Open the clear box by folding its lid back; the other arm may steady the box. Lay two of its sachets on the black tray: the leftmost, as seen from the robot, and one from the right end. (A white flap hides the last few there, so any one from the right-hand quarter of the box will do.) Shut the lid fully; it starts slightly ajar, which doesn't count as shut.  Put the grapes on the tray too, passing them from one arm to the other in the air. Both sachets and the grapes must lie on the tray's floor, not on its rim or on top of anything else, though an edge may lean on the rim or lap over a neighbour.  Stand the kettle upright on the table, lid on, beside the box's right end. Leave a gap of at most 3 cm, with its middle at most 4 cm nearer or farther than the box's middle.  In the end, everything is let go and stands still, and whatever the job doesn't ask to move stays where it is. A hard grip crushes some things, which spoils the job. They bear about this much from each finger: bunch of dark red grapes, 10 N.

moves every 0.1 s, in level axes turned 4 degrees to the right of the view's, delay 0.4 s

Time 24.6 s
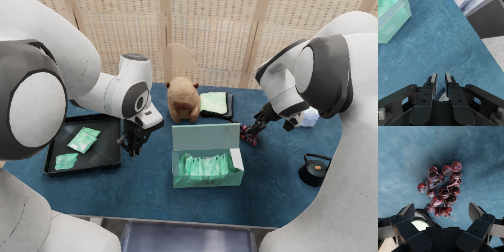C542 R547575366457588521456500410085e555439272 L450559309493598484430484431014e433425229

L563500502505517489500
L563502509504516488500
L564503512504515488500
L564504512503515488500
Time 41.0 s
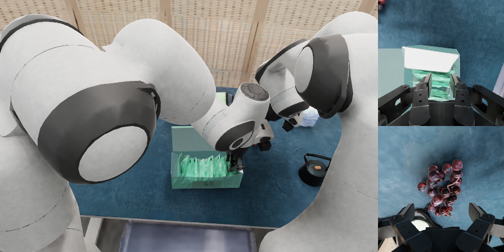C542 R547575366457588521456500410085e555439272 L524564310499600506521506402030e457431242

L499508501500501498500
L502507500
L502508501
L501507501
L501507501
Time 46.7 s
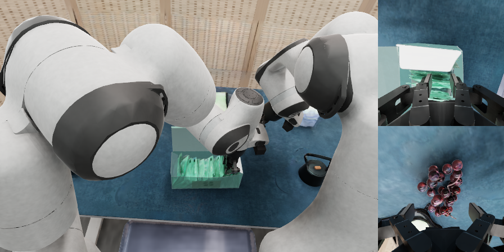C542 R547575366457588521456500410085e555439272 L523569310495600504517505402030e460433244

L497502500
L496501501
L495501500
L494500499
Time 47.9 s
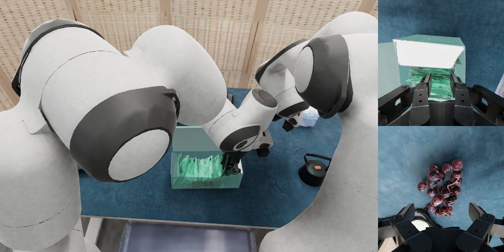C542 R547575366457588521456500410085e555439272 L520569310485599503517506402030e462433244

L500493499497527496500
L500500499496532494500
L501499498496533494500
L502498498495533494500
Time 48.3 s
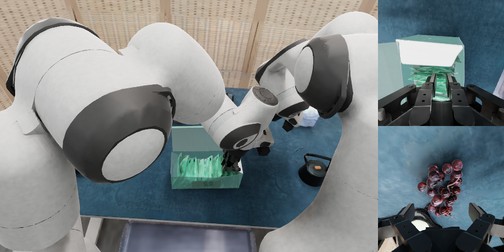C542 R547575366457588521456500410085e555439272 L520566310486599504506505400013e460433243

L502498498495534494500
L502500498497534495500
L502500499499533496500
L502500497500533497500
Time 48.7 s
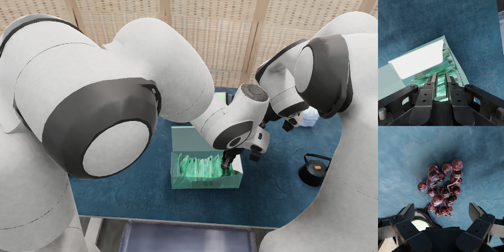C542 R547575366457588521456500410085e555439272 L520565310495600503457501410013e457431243

L502500498500534497500
L501501499501533496500
L502501499501532496500
L501501498500522497500
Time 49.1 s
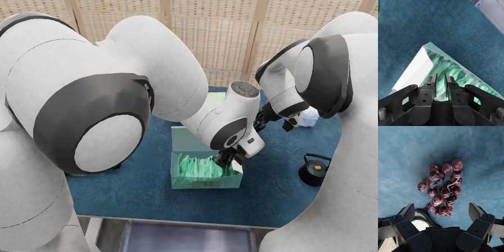C542 R547575366457588521456500410085e555439272 L521566309501600501418502443013e455431243

L502500498500513499500
L502499500500507499500
L501499500
hold
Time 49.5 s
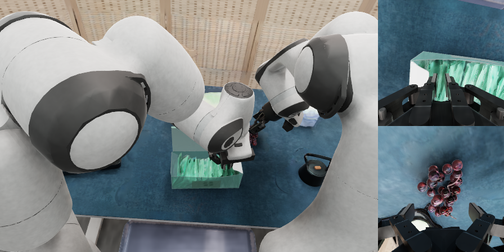C542 R547575366457588521456500410085e555439272 L521566309506600501401506484013e454431244

hold
hold
hold
hold
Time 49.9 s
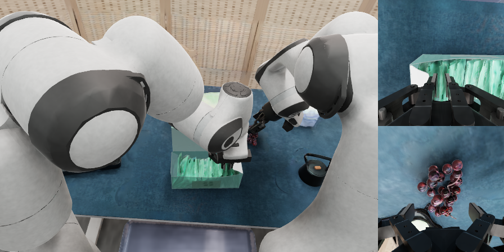C542 R547575366457588521456500410085e555439272 L521566309507600501401507490013e454430244

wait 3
L500502501500500502500
L499504501
L500506503500499504500
L500507504500499504500
L500506505500500504500
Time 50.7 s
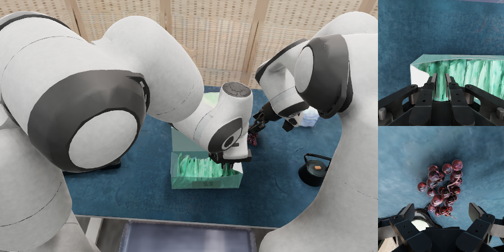C542 R547575366457588521456500410085e555439272 L521566309507600500401507490013e455431244

L499505504500500503500
L498505503500500504500
L500505503500500504500
L498503502500500507500
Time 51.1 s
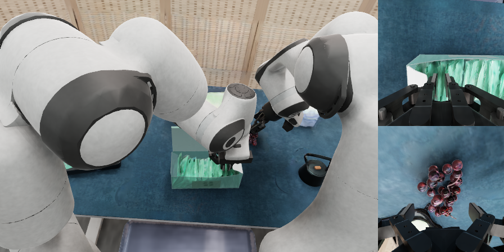C542 R547575366457588521456500410085e555439272 L521569310502600500401502490013e456432246

L495500502500500510500
L494499501499500511500
L496500502499500509500
L498501502500499504500
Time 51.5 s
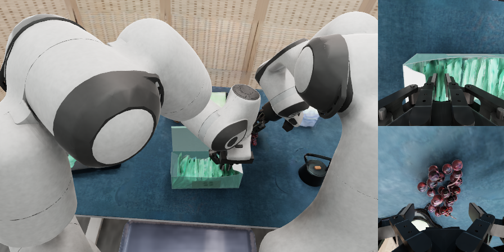C542 R547575366457588521456500410085e555439272 L520570310496600499401496490013e458433247

L500501502
hold
hold
hold
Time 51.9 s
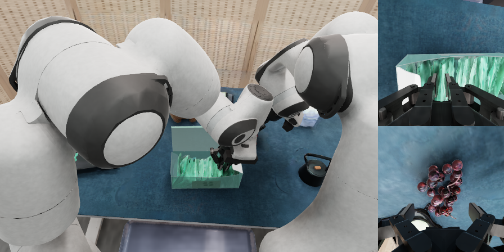C542 R547575366457588521456500410085e555439272 L518569310485599498402484490013e460434248

L502499500501498496500
L505499500502496492500
L504500498503495489500
L504501498503495489500
L503504498502497493500
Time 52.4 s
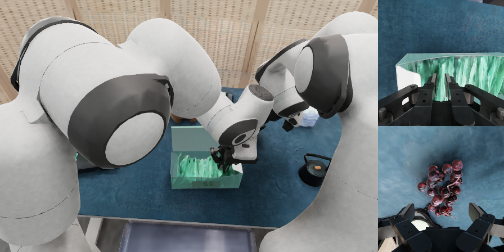C542 R547575366457588521456500410085e555439272 L519570310486599498402486488013e460433247

L502505499501499497500
L502503500
L501502500
hold
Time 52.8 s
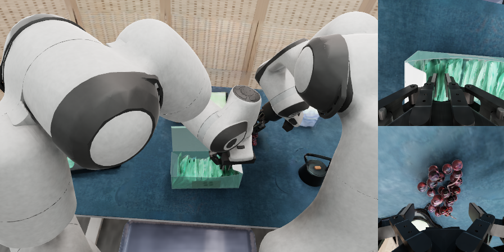C542 R547575366457588521456500410085e555439272 L521570310500600502402501481013e457432246

hold
L498501500
L495501499
L493501499499500501500
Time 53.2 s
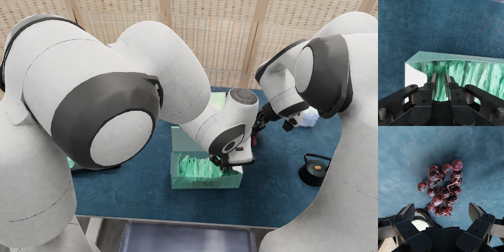C542 R547575366457588521456500410085e555439272 L521571310501600503402501481013e457432246

L492500498
L494497499
L497494499
L501494500
L505495500
L507499499
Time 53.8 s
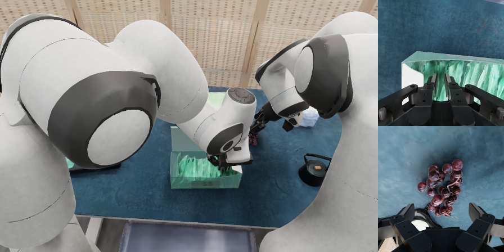C542 R547575366457588521456500410085e555439272 L519570310500600502402501481013e457432246

L507501499500500499500
L504502500
hold
hold
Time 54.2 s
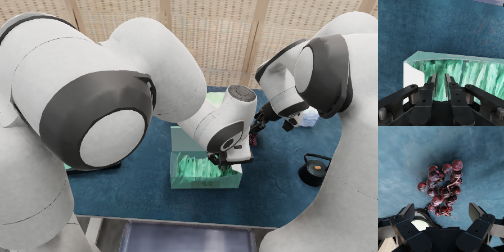C542 R547575366457588521456500410085e555439272 L520568309500600502402501481013e456431245

hold
L498497500500497500500
L496495499500494500500
L497495498500482500500
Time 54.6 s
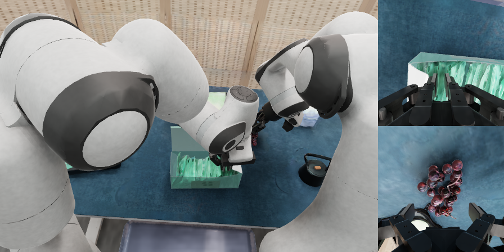C542 R547575366457588521456500410085e555439272 L521569309501600502402501481013e456431245

L498497498499471500500
L501499498499468501500
L502499498499468501500
L502499499499468501500
L502500499499468501500
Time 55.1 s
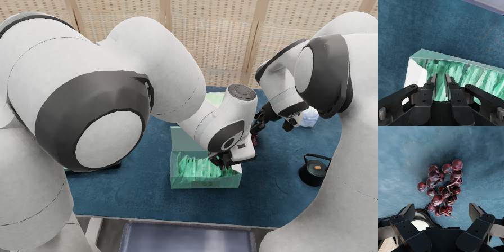C542 R547575366457588521456500410085e555439272 L520567309501600502410502456013e455431244

L502500499501468502500
L503500499502469504500
L503501499503469505500
L503501501503468505500
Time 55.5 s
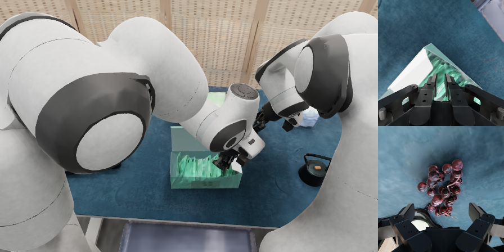C542 R547575366457588521456500410085e555439272 L520567309500600500442500418013e456431244

L502502501503469505500
L502502500503470505500
L502502500503477503500
L502502500502485502500
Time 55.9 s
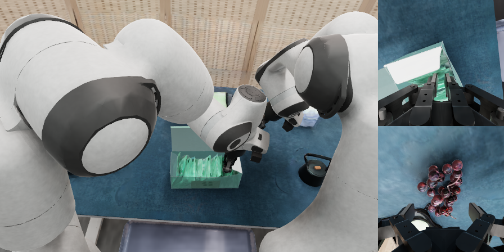C542 R547575366457588521456500410085e555439272 L522567308495600502488501401013e458432244

L501505501501493501500
L502508501
L502506501
L501502500
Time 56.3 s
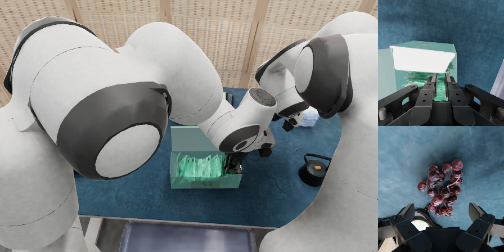C542 R547575366457588521456500410085e555439272 L523568308490599502523504403013e461433244

hold
hold
hold
L500501500500498498500
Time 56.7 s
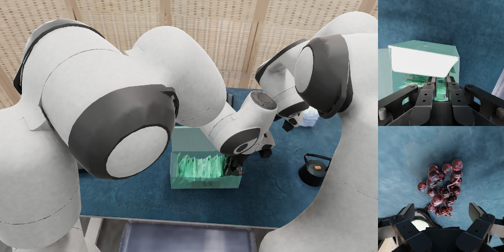C542 R547575366457588521456500410085e555439272 L523571308489599502524505403013e462434245

L501502500501496495500
L500504499501497495500
L499504498
L499504498
L499504499
L498503499499501503500
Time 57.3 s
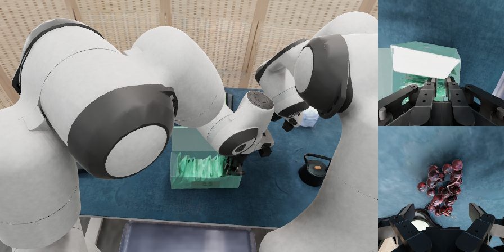C542 R547575366457588521456500410085e555439272 L524571308494600503528505404013e462434245

L498502499499501504500
L497501500499500506500
L497500500500499505500
L497499500500501505500
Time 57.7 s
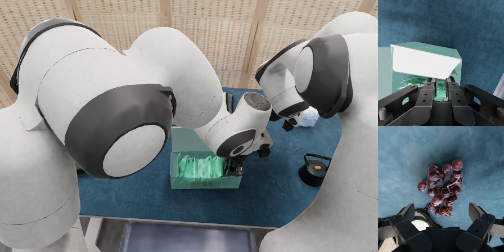C542 R547575366457588521456500410085e555439272 L523571308494600503527505404013e462434245

L497498501500502503500
L498499501
hold
hold
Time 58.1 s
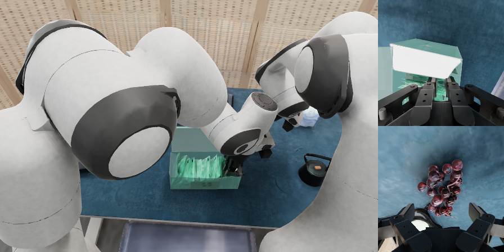C542 R547575366457588521456500410085e555439272 L522571307487599502526506404013e463434245

hold
L500500502501504495500
L501500504502508489500
L500501503502507486500
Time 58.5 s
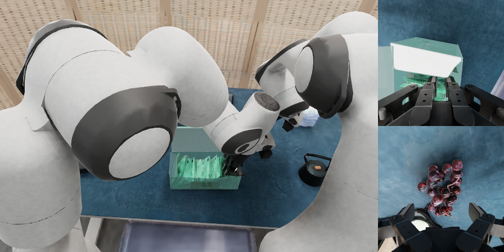C542 R547575366457588521456500410085e555439272 L522571308485599502525506403013e462434245

L499502500501505487500
L502503499500503493500
L502503499
L501503500
L501504500
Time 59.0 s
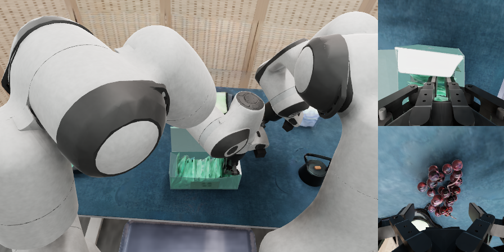C542 R547575366457588521456500410085e555439272 L522571309502600506516505402013e460433245

L500503500
L500502500
hold
hold
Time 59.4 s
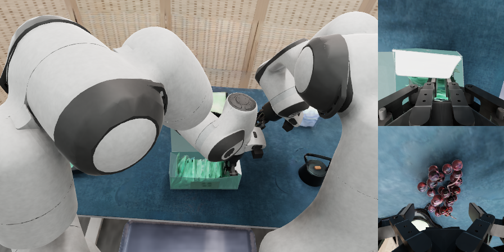C542 R547575366457588521456500410085e555439272 L523572309504600505515505401013e459432245

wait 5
L499499500500500503500
L498498500500500506500
L497497500500500508500
L498496501500499507500
L497495501500499507500
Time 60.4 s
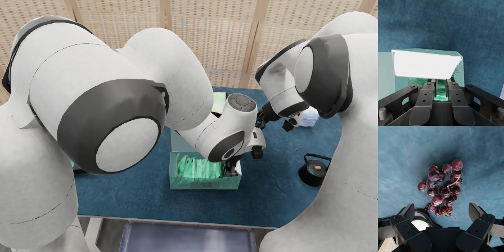C542 R547575366457588521456500410085e555439272 L523573309503600505516505401013e460433245

L498495501500500508500
L500496501500500505500
L501498501
L499499501
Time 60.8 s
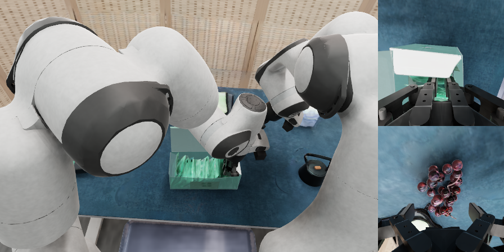C542 R547575366457588521456500410085e555439272 L521572309493600504516505401013e461433245

hold
L501497501
L501497501
L500498500
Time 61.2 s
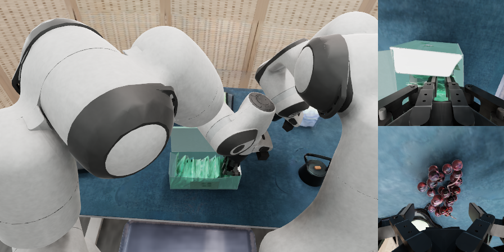C542 R547575366457588521456500410085e555439272 L521571309488599504516506401013e462434245

hold
hold
hold
hold
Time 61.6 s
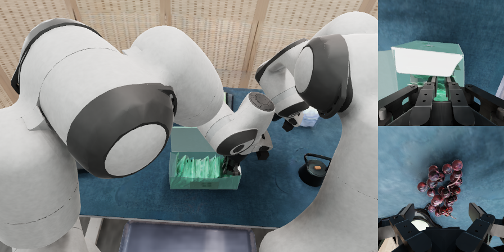C542 R547575366457588521456500410085e555439272 L521571309489599504516506401013e462434245

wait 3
L500497500500500497500
L500494499501499494500
L500492498500498490500
L500493496498497488500
L503496496498497487500
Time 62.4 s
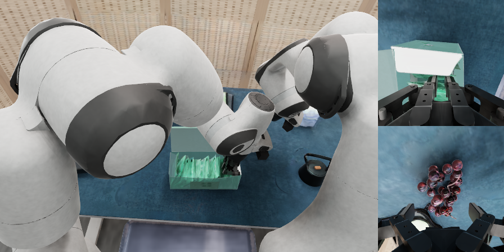C542 R547575366457588521456500410085e555439272 L521571309489599504515506401013e460433244

L504498496498496487500
L505501496499498491500
L503502498500500495500
L503501500
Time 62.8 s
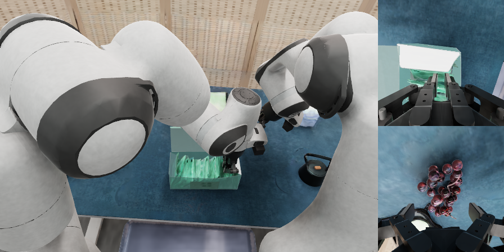C542 R547575366457588521456500410085e555439272 L521567308505600503520502402013e456431243

hold
hold
hold
L500501505500502499500
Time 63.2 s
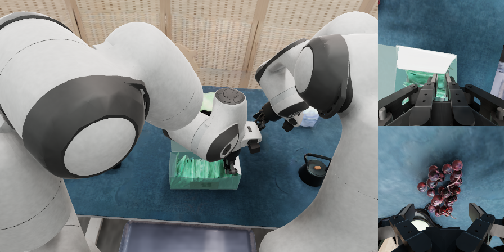C542 R547575366457588521456500410085e555439272 L523568307513599503522500402013e455430242

L499500508501504498500
L498501510501502499527
L498502509500500500527
L501502504500500500524
L501501501500500500515
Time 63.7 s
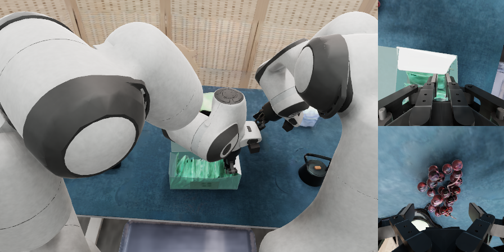C542 R547575366457588521456500410085e555439272 L522567309515599503519500402013e455430243

L503500498500500500506
L504500499
L503500500
hold
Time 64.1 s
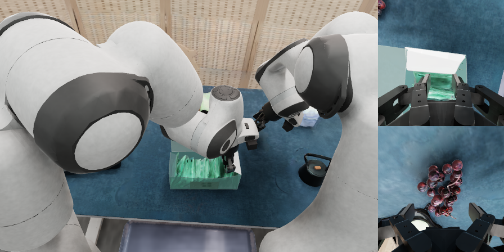C542 R547575366457588521456500410085e555439272 L522568311515599504519501402040e455431244

hold
hold
hold
L500502500
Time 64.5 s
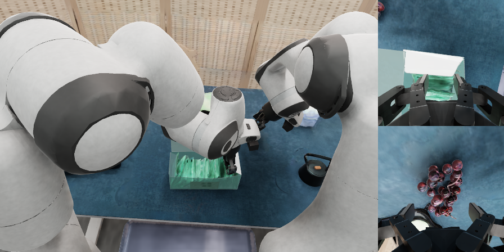C542 R547575366457588521456500410085e555439272 L523568310515599504519501402040e456431244

L500504500
L500505500
L501505500
L501502500
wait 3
